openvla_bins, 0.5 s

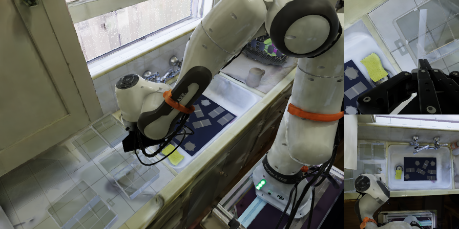R -113 141 869, 4 68 73, -97 21 -14, 1. Camera 868, 0 -69 -73

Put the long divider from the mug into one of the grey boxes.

121 140 130 126 126 132 0
